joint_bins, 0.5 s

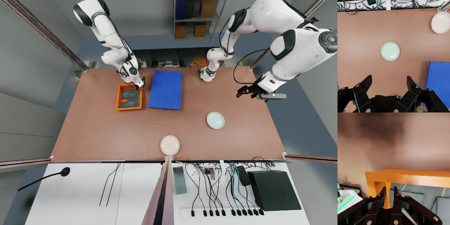R joints 29 -14 16 -172 5 141 -54, 172 -375 72, -19 -22 -96, 98 5 -20, 23. L joints 2 4 -7 -81 1 84 -1, 563 506 499, -2 -1 -100, -6 -100 1, 88. Camera 869 25 1051, -34 -2 -94, 0 100 -2

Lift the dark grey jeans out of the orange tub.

120 152 126 133 121 139 124 68 128 128 128 128 128 128 128 255
